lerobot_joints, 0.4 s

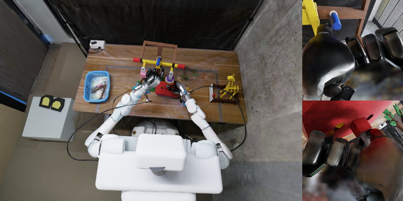R joints -66 -41 -17 -116 -4 -9 -4, 524 -74 127, 24 83 -51, -96 28 1, 9, tips -23 -152 234, -23 -168 236, -7 -144 142, 13 -145 137, 32 -150 128. L joints 59 40 24 -129 125 8 17, 523 23 383, 99 -12 0, -8 -64 77, 42, tips -36 143 233, -37 196 234, -12 152 144, 5 158 133, 24 163 123. Camera -47 28 1254, 36 2 -93, 6 -100 0
{"right_j1.pos": -65.7, "right_j2.pos": -40.5, "right_j3.pos": -16.6, "right_j4.pos": -115.8, "right_j5.pos": -4.3, "right_j6.pos": -8.8, "right_j7.pos": -4.3, "right_grip.pos": 9, "right_thumb_x.pos": -23.1, "right_thumb_y.pos": -151.9, "right_thumb_z.pos": 234.4, "right_index_x.pos": -23.4, "right_index_y.pos": -168.2, "right_index_z.pos": 235.7, "right_middle_x.pos": -7.4, "right_middle_y.pos": -143.9, "right_middle_z.pos": 141.8, "right_ring_x.pos": 12.7, "right_ring_y.pos": -145.4, "right_ring_z.pos": 137.0, "right_little_x.pos": 32.0, "right_little_y.pos": -150.1, "right_little_z.pos": 128.3, "left_j1.pos": 58.9, "left_j2.pos": 39.5, "left_j3.pos": 23.6, "left_j4.pos": -129.1, "left_j5.pos": 125.0, "left_j6.pos": 8.4, "left_j7.pos": 17.4, "left_grip.pos": 44, "left_thumb_x.pos": -36.2, "left_thumb_y.pos": 143.4, "left_thumb_z.pos": 233.2, "left_index_x.pos": -36.8, "left_index_y.pos": 196.2, "left_index_z.pos": 234.3, "left_middle_x.pos": -12.2, "left_middle_y.pos": 152.4, "left_middle_z.pos": 144.1, "left_ring_x.pos": 5.4, "left_ring_y.pos": 158.3, "left_ring_z.pos": 132.9, "left_little_x.pos": 23.9, "left_little_y.pos": 162.6, "left_little_z.pos": 123.2}

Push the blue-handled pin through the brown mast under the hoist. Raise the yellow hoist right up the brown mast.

{"right_j1.pos": -65.4, "right_j2.pos": -40.6, "right_j3.pos": -16.6, "right_j4.pos": -115.4, "right_j5.pos": -4.2, "right_j6.pos": -8.2, "right_j7.pos": -3.8, "right_grip.pos": 29, "right_thumb_x.pos": -27.0, "right_thumb_y.pos": -143.4, "right_thumb_z.pos": 238.2, "right_index_x.pos": -25.3, "right_index_y.pos": -175.7, "right_index_z.pos": 238.7, "right_middle_x.pos": -7.4, "right_middle_y.pos": -143.9, "right_middle_z.pos": 141.8, "right_ring_x.pos": 12.7, "right_ring_y.pos": -145.4, "right_ring_z.pos": 137.0, "right_little_x.pos": 32.0, "right_little_y.pos": -150.1, "right_little_z.pos": 128.3, "left_j1.pos": 58.9, "left_j2.pos": 39.5, "left_j3.pos": 23.6, "left_j4.pos": -129.1, "left_j5.pos": 125.0, "left_j6.pos": 8.4, "left_j7.pos": 17.4, "left_grip.pos": 44, "left_thumb_x.pos": -36.3, "left_thumb_y.pos": 143.3, "left_thumb_z.pos": 233.2, "left_index_x.pos": -36.8, "left_index_y.pos": 196.3, "left_index_z.pos": 234.3, "left_middle_x.pos": -12.2, "left_middle_y.pos": 152.4, "left_middle_z.pos": 144.0, "left_ring_x.pos": 5.4, "left_ring_y.pos": 158.3, "left_ring_z.pos": 132.9, "left_little_x.pos": 23.9, "left_little_y.pos": 162.6, "left_little_z.pos": 123.2}
